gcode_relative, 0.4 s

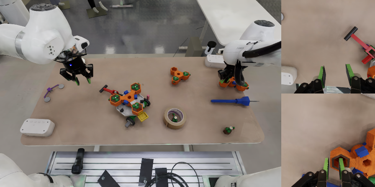R 525 -461 58, 0 0 -100, 22 -97 0, 25. L 433 284 172, 0 0 -100, 20 -98 0, 48. Camera -10 -1 721, 56 2 -83, 0 -100 -2

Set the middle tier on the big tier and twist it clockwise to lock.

T1 G91 G1 X0.0 Y0.0 Z-7.1 A0.0 B0.0 C0.0 S25.0
